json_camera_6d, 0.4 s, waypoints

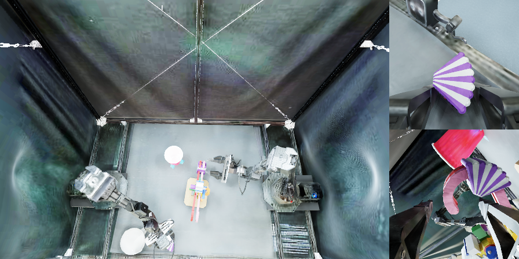R 70 192 1155, -98 -17 11, -12 93 35, 60. L -125 563 1085, 41 80 43, -79 55 -28, 44. Camera 1240, 1 -44 -90
{"right": {"position": [0.070, 0.192, 1.155], "rotation": [0.166, -0.331, 0.929, -0.124, 0.927, 0.353], "gripper": 0.060}, "left": {"position": [-0.125, 0.563, 1.085], "rotation": [0.461, 0.225, -0.858, -0.785, 0.554, -0.277], "gripper": 0.044}}

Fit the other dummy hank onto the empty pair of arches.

{"right": {"position": [0.070, 0.192, 1.155], "rotation": [0.165, -0.331, 0.929, -0.124, 0.927, 0.353], "gripper": 0.061}, "left": {"position": [-0.122, 0.566, 1.078], "rotation": [0.455, 0.215, -0.864, -0.785, 0.555, -0.276], "gripper": 0.000}}
